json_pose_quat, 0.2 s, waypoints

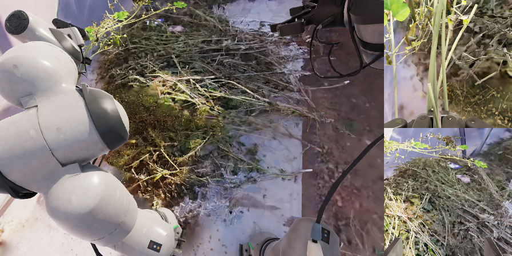R 632 -106 542, 48 70 -53, 82 -57 0, 89. L 573 660 361, 45 26 -86, -9 -94 -33, 10. Camera 70 -1 923, 41 19 -89, 21 -97 -11
{"right": {"position": [0.632, -0.106, 0.542], "rotation": [0.225, -0.776, -0.405, -0.429], "gripper": 0.089}, "left": {"position": [0.573, 0.660, 0.361], "rotation": [0.153, -0.959, 0.084, -0.222], "gripper": 0.010}}

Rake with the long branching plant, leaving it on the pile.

{"right": {"rotation": [0.225, -0.776, -0.404, -0.429]}, "left": {"position": [0.572, 0.688, 0.353], "rotation": [0.169, -0.964, 0.023, -0.205], "gripper": 0.000}}
